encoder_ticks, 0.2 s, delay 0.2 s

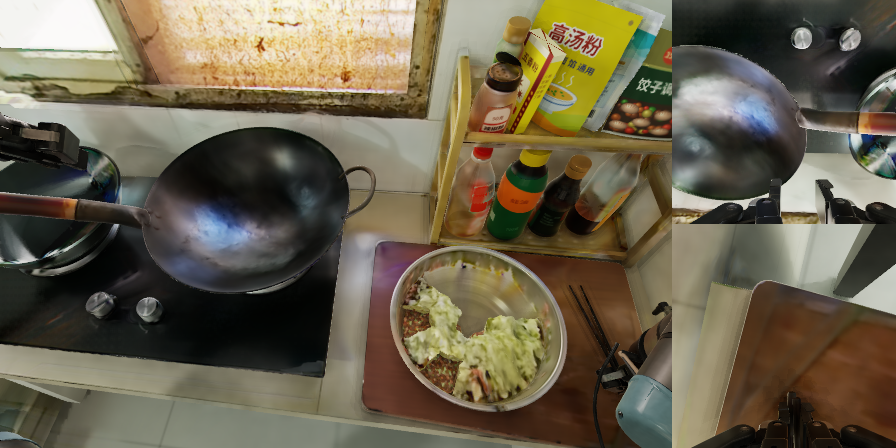R joints 52 -101 149 -145 -95 -52, 311 -405 47, 3 -13 -99, -24 96 -13, 11. L joints 73 -127 112 -104 -82 -17, 373 371 438, 50 0 -87, -3 100 -1, 29. Camera 86 -6 762, 56 12 -82, 14 -99 -6
2643,902,3747,403,972,1460,11,2879,606,3321,868,1119,1860,29

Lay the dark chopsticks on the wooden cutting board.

2644,904,3748,401,972,1462,3,2879,606,3321,868,1119,1860,29
